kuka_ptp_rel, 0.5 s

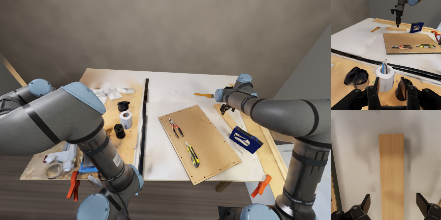R joints -85 -123 -90 -57 90 -19, 670 -382 49, 0 0 -100, 40 -92 0, 88. L joints -38 -106 -96 -110 46 -224, 516 445 229, 25 -80 -54, -94 -34 8, 46. Camera -86 56 899, 66 1 -75, 5 -100 3

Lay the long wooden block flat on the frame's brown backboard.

R: PTP_REL {A1 0.03, A2 -0.86, A3 -0.56, A4 1.49, A5 0.01, A6 0.03}
R: GRIP(81.6)
L: GRIP(45.5)
